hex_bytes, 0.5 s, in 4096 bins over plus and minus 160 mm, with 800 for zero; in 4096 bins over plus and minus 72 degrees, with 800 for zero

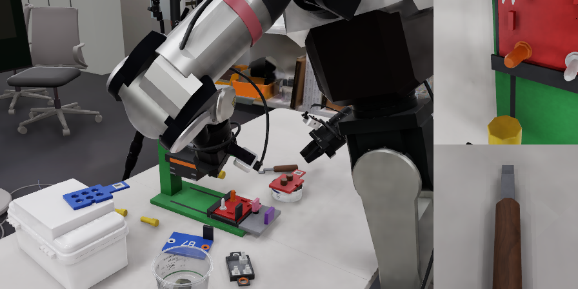R 278 543 1188, -76 64 -11, -14 0 99, 30. L 2 447 926, 12 85 51, -47 50 -72, 32. Camera 590, 0 39 92, 100 0 0

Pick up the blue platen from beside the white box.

804802818800800800A9183F7D87F082A8317C89FE
